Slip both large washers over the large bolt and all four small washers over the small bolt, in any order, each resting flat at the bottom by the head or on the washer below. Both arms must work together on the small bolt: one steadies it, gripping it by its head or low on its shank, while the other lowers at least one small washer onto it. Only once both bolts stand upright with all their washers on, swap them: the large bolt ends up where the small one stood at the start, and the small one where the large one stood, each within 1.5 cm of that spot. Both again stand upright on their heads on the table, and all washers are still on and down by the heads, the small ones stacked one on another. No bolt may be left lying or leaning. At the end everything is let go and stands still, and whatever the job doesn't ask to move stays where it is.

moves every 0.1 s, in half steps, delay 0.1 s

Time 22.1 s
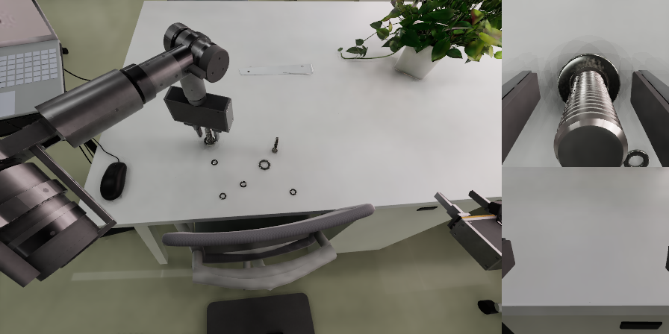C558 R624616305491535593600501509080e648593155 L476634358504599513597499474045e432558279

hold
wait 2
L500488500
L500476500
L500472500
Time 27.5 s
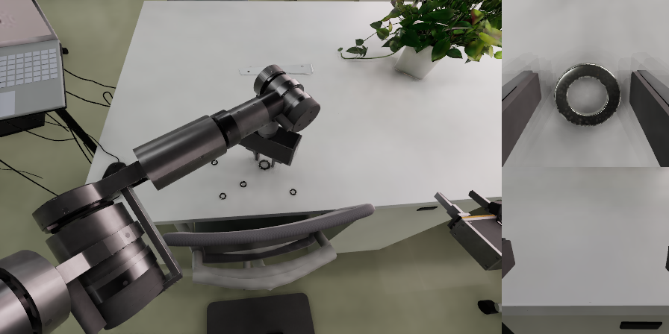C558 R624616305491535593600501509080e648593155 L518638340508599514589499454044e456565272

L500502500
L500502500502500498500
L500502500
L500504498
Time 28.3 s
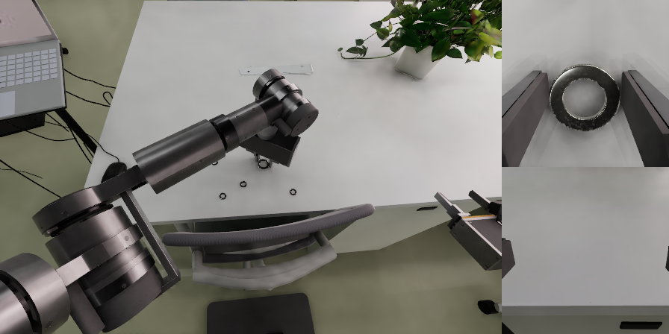C558 R624616305491535593600501509080e648593155 L517639340508598516589500455035e455566272

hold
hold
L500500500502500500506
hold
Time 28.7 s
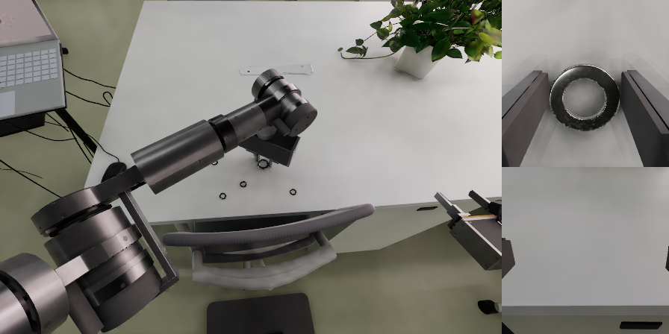C558 R624616305491535593600501509080e648593155 L517639340508598516589500455035e454566272

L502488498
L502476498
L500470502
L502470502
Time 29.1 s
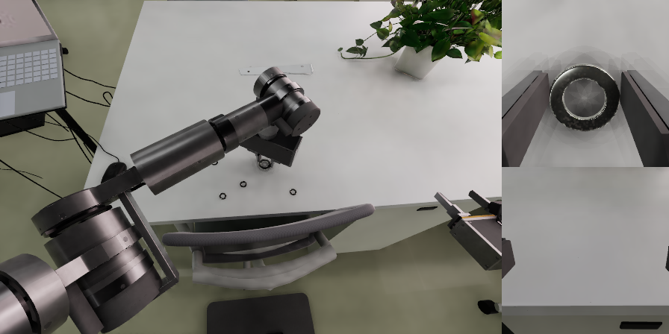C558 R624616305491535593600501509080e648593155 L518637339508598516589500454035e454566272

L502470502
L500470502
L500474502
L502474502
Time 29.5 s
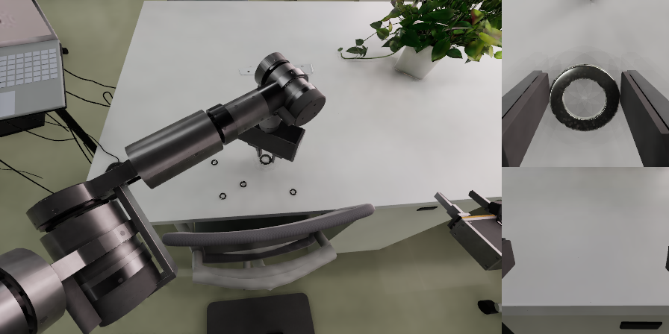C558 R624616305491535593600501509080e648593155 L518631339508598516589500454035e454565273

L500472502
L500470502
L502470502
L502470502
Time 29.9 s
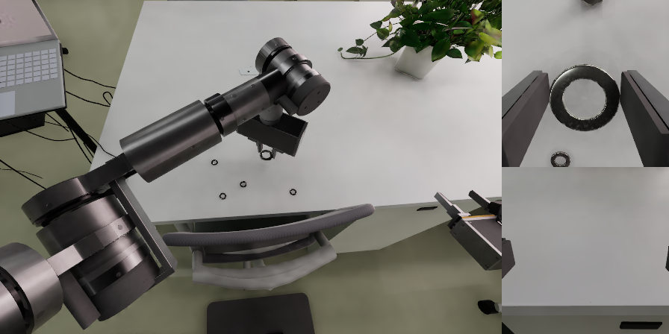C558 R624616305491535593600501509080e648593155 L518626339508598516589500454035e454563274

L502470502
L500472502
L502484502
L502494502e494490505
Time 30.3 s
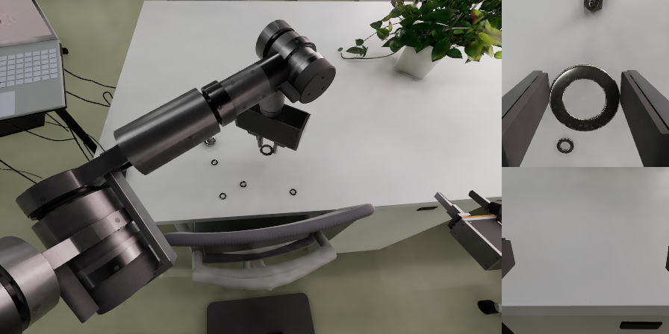C558 R624616305491535593600501509080e648593155 L517620340508598516589500454035e453561275

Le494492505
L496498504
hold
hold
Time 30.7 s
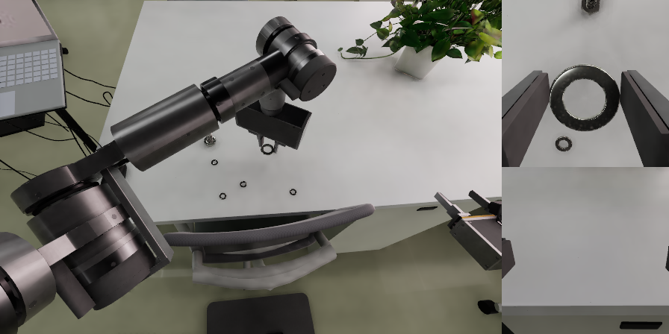C558 R624616305491535593600501509080e648593155 L518620339509598516589500455035e452560276

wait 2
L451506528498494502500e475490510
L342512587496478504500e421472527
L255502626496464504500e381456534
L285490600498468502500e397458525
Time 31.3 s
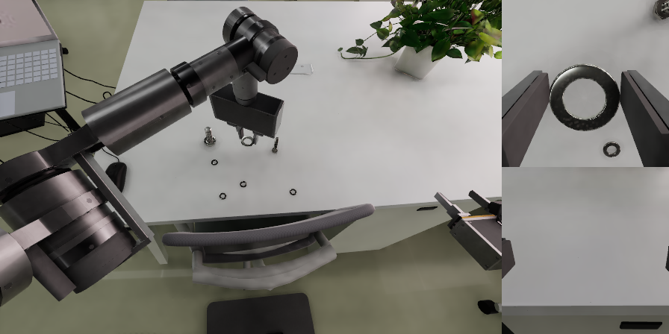C558 R624616305491535593600501509080e648593155 L498621350506599514593499463035e444557278

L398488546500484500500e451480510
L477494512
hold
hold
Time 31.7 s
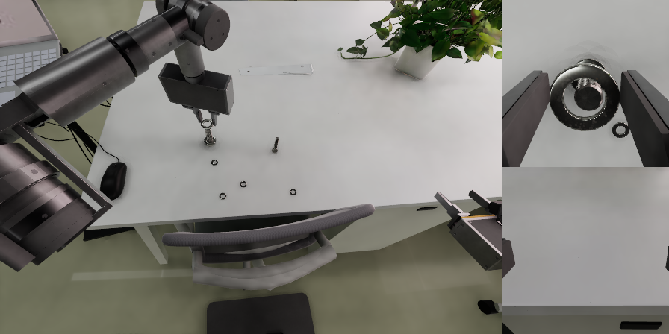C558 R624616305491535593600501509080e648593155 L477620360504599514597500474035e432552281

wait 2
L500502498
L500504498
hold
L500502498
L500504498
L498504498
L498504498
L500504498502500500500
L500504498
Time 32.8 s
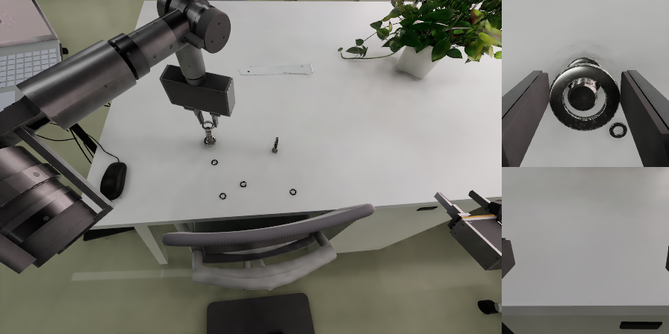C558 R624616305491535593600501509080e648593155 L477621360505599515596499473035e432553281

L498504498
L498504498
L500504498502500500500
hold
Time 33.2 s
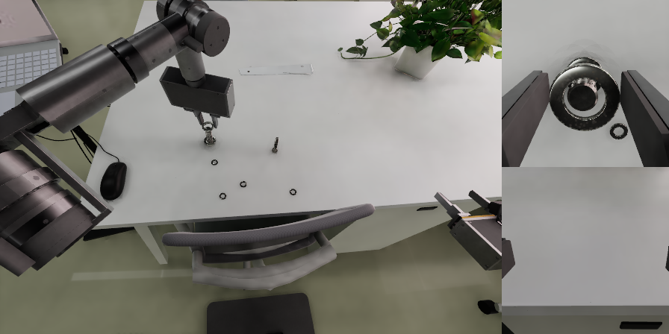C558 R624616305491535593600501509080e648593155 L477621360505599515596500473035e432554281

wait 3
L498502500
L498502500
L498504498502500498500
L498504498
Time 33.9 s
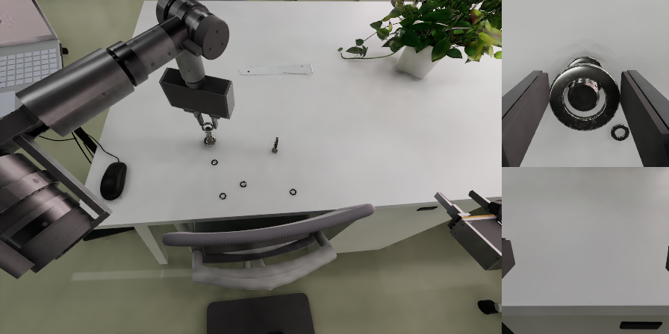C558 R624616305491535593600501509080e648593155 L477622359505599516596499473035e431556280

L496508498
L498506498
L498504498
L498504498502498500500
